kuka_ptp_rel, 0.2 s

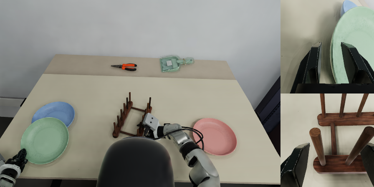R joints -60 -27 47 43 35 6 49, 367 22 49, 21 88 -43, 97 -23 -1, 63. L joints -7 41 58 29 -43 43 -29, 245 466 35, 91 23 -36, 41 -69 60, 26. Camera -66 2 731, 70 2 -72, 6 -100 3

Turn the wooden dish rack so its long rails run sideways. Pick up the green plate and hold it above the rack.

R: PTP_REL {A1 -0.08, A2 0.66, A3 0.11, A4 0.74, A5 -0.20, A6 -0.34, A7 -0.18}
R: GRIP(62.1)
L: PTP_REL {A1 -0.68, A2 0.01, A3 -0.52, A4 1.15, A5 0.46, A6 -0.86, A7 -0.25}
L: GRIP(25.7)
